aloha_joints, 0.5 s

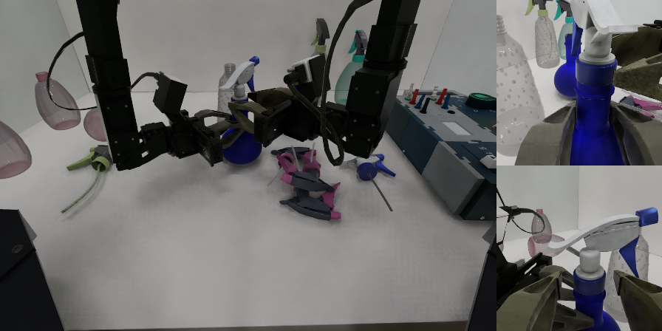R joints 39 40 51 -13 -94 -3, 315 3 129, 64 77 2, 77 -64 0, 49. L joints -28 50 46 25 -95 1, 325 15 80, 57 -82 -5, -82 -57 0, 28. Camera -116 -8 310, 80 1 -60, 1 -100 -1
[-0.492, 0.879, 0.795, 0.429, -1.658, 0.022, 0.41, 0.681, 0.698, 0.895, -0.229, -1.634, -0.044, 0.72]

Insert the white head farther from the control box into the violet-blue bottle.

[-0.496, 0.879, 0.796, 0.430, -1.659, 0.022, 0.00, 0.638, 0.507, 1.091, -0.270, -1.540, -0.190, 0.74]
